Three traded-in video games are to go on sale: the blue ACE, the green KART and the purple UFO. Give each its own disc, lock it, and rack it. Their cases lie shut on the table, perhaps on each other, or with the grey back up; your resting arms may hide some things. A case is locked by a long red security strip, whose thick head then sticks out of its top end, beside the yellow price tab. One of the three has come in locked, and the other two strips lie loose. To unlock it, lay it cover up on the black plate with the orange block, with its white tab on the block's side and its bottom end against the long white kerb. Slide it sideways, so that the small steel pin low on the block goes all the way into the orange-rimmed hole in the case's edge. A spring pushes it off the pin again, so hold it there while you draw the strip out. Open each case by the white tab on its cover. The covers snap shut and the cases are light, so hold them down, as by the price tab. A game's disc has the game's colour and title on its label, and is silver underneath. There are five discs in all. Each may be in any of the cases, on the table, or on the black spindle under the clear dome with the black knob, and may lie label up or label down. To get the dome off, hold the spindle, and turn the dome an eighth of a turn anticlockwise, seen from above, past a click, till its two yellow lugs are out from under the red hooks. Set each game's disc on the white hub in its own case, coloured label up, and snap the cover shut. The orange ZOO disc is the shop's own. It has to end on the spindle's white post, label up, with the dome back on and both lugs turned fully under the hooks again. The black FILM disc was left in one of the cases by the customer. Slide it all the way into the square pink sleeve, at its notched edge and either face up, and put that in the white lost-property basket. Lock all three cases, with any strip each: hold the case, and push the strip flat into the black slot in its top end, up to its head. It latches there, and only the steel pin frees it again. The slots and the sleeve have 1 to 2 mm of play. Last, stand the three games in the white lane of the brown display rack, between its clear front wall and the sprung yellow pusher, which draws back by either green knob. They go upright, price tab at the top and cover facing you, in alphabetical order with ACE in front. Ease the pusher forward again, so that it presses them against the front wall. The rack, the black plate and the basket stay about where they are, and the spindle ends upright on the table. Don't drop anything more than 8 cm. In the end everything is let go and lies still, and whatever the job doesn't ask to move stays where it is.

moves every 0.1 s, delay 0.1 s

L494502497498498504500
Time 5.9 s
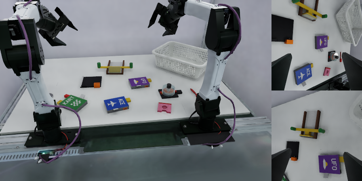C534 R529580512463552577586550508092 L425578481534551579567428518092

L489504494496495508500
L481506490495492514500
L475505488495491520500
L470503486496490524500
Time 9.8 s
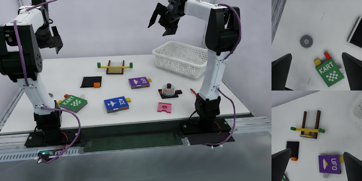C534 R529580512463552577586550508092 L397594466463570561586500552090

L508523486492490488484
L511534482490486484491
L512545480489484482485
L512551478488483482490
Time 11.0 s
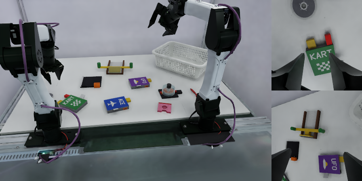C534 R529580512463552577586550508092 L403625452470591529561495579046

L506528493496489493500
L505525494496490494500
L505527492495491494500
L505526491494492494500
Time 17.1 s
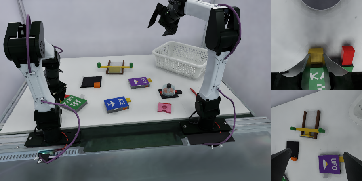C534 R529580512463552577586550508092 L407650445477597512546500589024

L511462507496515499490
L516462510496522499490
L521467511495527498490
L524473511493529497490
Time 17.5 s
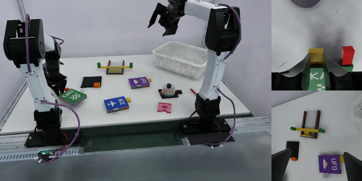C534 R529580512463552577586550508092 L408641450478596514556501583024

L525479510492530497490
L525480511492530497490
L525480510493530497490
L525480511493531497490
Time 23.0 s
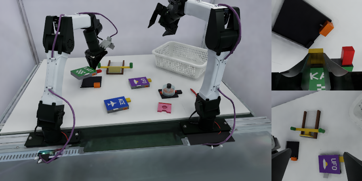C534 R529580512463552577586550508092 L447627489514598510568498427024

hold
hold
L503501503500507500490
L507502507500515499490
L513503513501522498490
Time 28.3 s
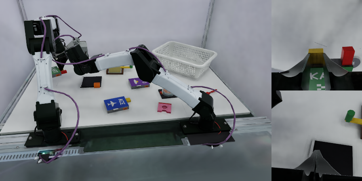C534 R430624493481523595598501519002 L400632499521597515556501417024

R498506502502503497500
R498505502502503497500
R498505501502502498500
R499504501502502497500
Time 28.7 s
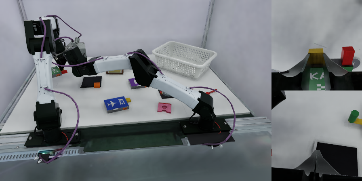C534 R428626494482522596598501519002 L401631499522596515555500417024

R501503500501502497500
R501501500501502498500
R502500499501503498500
R503499499501503498500
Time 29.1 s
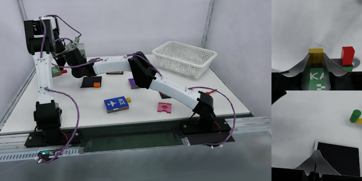C534 R427627494482522596598500519002 L401631499522596515555501417024

R503499499501503498500
R503501499501502498500
R503501499
hold
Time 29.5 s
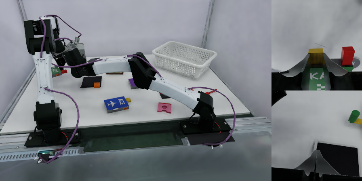C534 R427627494483521596598499517002 L401631499522596515555501417024

hold
hold
hold
hold
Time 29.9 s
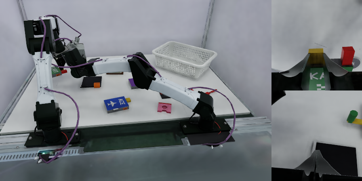C534 R428627494484521596599498516002 L401631499522596515555501417024

hold
hold
hold
R499497501
R499496501
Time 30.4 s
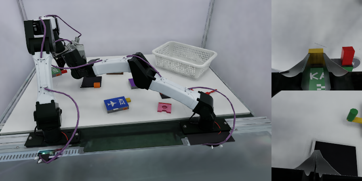C534 R428628494484521596599497516002 L401631499522596515555501417024

R499496501
R499497501 L505501502
R499497501 L509502503501502500490
R499497501 L514503503
R499497500 L517504503500504500490
R499497500 L520505505501505500490
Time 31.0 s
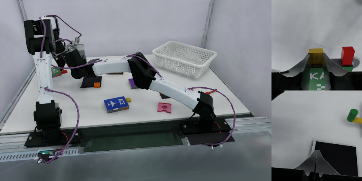C534 R428628494484521596599498516002 L401631499522596515555500417024

R499497500 L521505506501505500490
R499497500 L521506505501505500490
R499497500 L520506505501504500490
R499497500 L520506505502504500490
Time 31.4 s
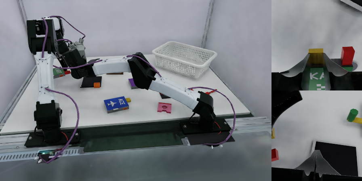C534 R428628494484521596599498516002 L406633499523596513551499414024

L520505506502504500490
L520505506502505500490
L520504507502505500490
R500502500 L520505506502505500490
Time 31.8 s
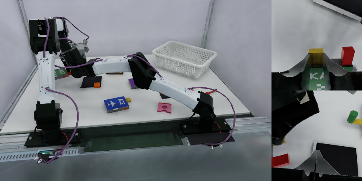C534 R428627494484521597599499516002 L411634499523596512548500412024

R500502500 L520507505501504499490
R500502500 L520507505501504499490
R500503500 L521507505501504499490
R501503500 L521508505501505499490
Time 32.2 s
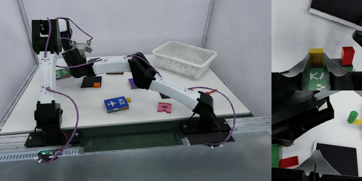C534 R428626494484521597599499516002 L415635500524596512545500410024

R501503500 L522509504501505499490
R501503500 L522510504501505499490
R501503500 L522510504501505499490
R500503500 L522509505501505499490
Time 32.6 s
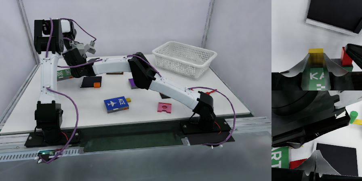C534 R428626494484521597599499517002 L420636500524596511541500409024

R501503500 L522509505501505499490
R501503500 L522510505501505499490
R501503500 L522511504500505499490
R501503500 L522512504500505499490
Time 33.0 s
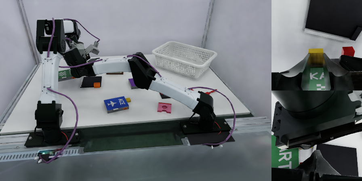C534 R428626494484521596599499517002 L424637501525596511537501407024

R501502500 L522513504500505499490
L522514504500505499490
L522516504499505499490
R500498500 L522517503499505499490
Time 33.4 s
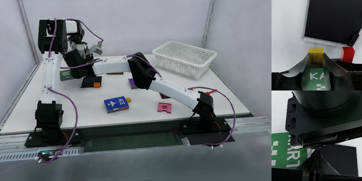C534 R428628494484521596599498517002 L429637502525596511533502406024

R499497500 L522518503498505499490
R499497500 L523519504498505499490
R499497500 L523521503498505499490
R499497501 L524522503497505499490
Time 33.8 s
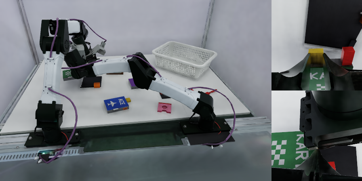C534 R428628494484522596599497517002 L433637502526596512530503405024

R499496501 L524523503497505499490
R499496501 L524524503497505499490
R499496500 L524523503497505499490
R499496500 L523521504498505498490
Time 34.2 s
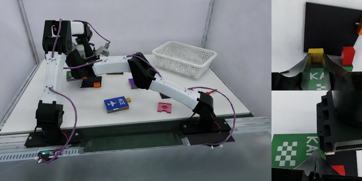C534 R428628494484522596599497517002 L438639502526596510526503403024

R499496500 L523520506498505498490
R499496501 L523519507499505498490
R499496501 L524519507499505499490
R499496501 L524520505499505499490
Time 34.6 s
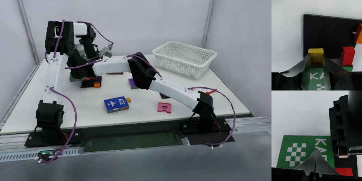C534 R428628494484522596599497517002 L442640502527596508522502403024

R499497500 L525519505499505499490
L519518505499504499490
L514517506499503499490
L510516505
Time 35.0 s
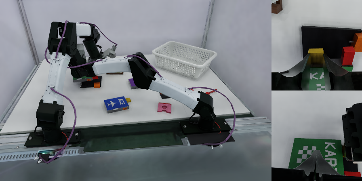C534 R428627494484521596599498517002 L447641502528596507519502402024

L508516505
L508516504
L508516504
L508514503
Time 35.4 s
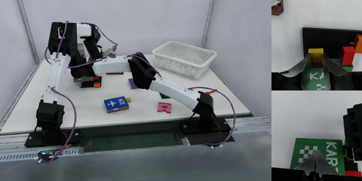C534 R428627494484521596599498517002 L447642503528596507518502402024

L506509502
L504501502
L502497502
L500497502
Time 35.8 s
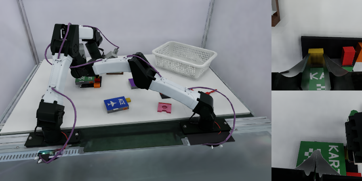C534 R428627494484521596599498517002 L449646503528596505517500401024

hold
hold
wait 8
R496500501500496502500
R491499502501492504500
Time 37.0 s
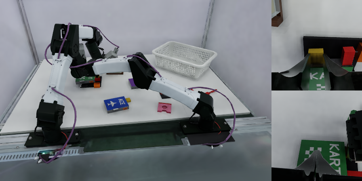C534 R428627494484521596599499517002 L449645504529596506517501401024

R492503501501489503500
R495500498501487502500
R496489498502484504500
R494477500503482507500 L499500499
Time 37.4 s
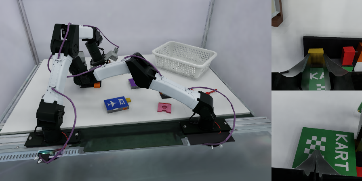C534 R427637492476523594597496525002 L450645504529596506517501401024

R497484500503481505500 L504499500500501501490
R500493500502482503500 L509497500499502501490
R502494500502486502500 L516497501500503501490
R502496499501490499500 L521499501500505502490
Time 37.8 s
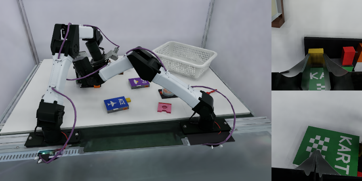C534 R427637492463521591592500538002 L451645504529595507516502401024

R500499496500493498500 L523502499499505502490
R499499494499494497500 L523504499498505503490
R498499493499494498500 L518504498498503502490
R497499491499494498500 L517506499499503501490
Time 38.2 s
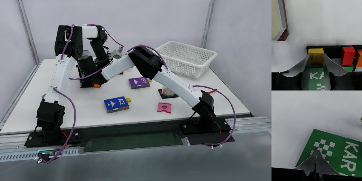C534 R429636495461519590592499540003 L457644505529596505510502401024

R498499491499495498500 L512509499
R499498492499496499500 L508510502500501502490
R498497494 L505511502
R498495496 L504511501
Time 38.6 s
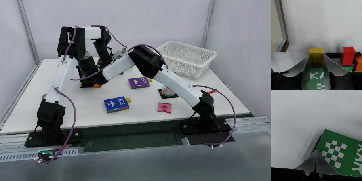C534 R428637494458521588590498543003 L460645505529596503507501400024

R499494498 L502513501500499501490
R500494500 L501516501
R502494503 L500517499
R503494504 L500517498
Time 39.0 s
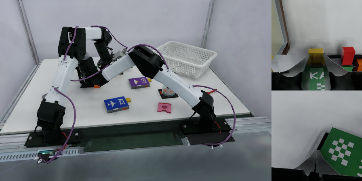C534 R427638492456522587589498546003 L461646505529596504507502400024

R502495504 L500515499
R502496504 L500514499
R502498504 L500513499
R502499503 L500513499
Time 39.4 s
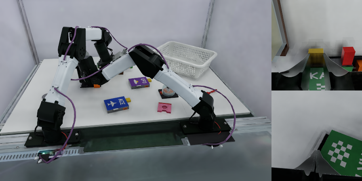C534 R427636492456521587589499546003 L461646505529596504507502400024

R501499502 L500513499
L500513499
L500512499
L500509499
L500507499
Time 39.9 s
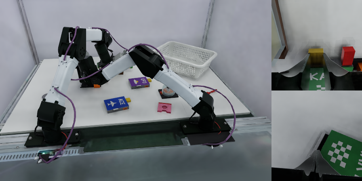C534 R427636492456521587589499545003 L461648505528596504507503400024

L500506499
L500506499
L500506498
L500506498
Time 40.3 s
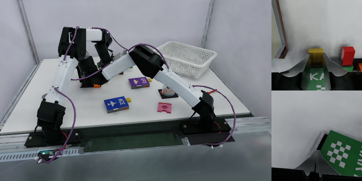C534 R427636492456521587589498545003 L461648505528596505508503400024

L500506499
L500505498
L500505498
L500505498
L500505498
L500505498
L500505498
L500505498
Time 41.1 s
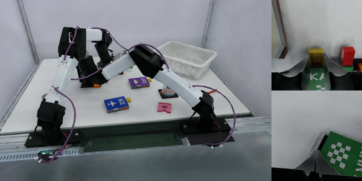C534 R427636492456521588589499545003 L461648505528596505508503400024

L498505499
L496504499
L493504499
L489504498
L487503497
L486503496
L486504496
L486504495
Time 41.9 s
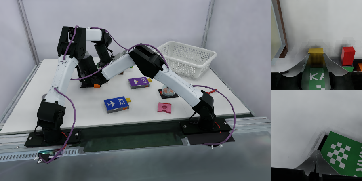C534 R427636492456521588589499545003 L461648505529596506508504400024

L487504494
L488504493
L490504490498501502490
L491504487498501502490
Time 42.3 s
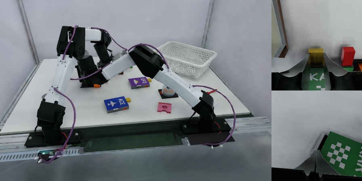C534 R427636492456521588589499545003 L461648505530595507509504400024

R500504500 L492504485497501503490
R500508500 L492505484496501503490
R500508500 L491505484495501503490
R500510500 L491505483494501503490
